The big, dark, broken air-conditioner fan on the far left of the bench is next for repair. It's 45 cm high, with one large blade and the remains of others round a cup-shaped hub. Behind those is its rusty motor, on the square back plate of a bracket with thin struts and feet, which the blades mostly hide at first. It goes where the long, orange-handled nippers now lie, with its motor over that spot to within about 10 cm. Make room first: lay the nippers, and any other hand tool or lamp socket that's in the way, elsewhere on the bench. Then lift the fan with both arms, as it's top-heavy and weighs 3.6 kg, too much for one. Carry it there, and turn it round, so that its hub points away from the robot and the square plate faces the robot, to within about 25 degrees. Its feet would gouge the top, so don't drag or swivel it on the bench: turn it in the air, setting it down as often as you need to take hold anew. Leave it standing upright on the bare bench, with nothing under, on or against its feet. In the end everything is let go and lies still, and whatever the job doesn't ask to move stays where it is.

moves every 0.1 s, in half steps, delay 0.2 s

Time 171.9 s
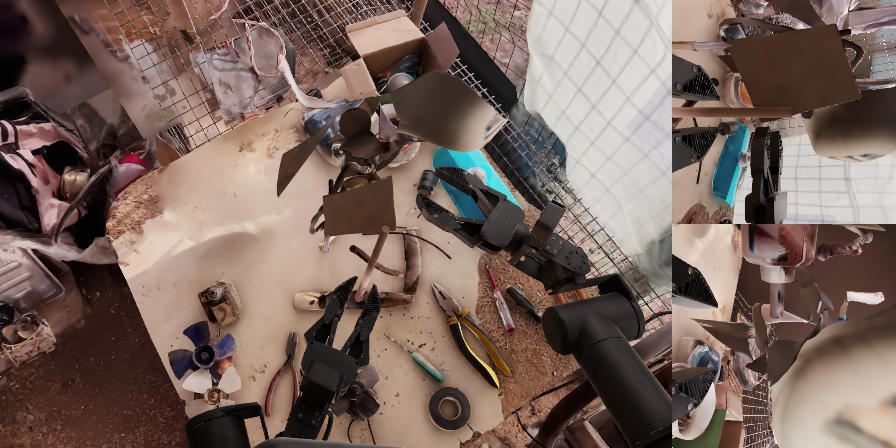C568 R538690349420500560560498580056e595656233 L510687303540515591591505459027e405665218

done
